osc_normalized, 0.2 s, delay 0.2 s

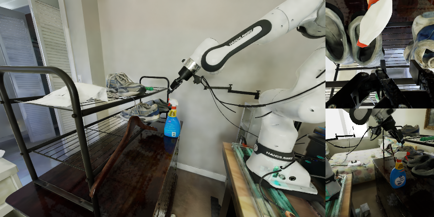R 527 -86 322, 62 0 -79, 0 100 0, 41. Camera 324 576 405, 34 -90 -28, -93 -36 4

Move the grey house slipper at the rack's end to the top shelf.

[0.009, -0.113, -0.009, 0.003, 0.004, -0.012, 0.07]
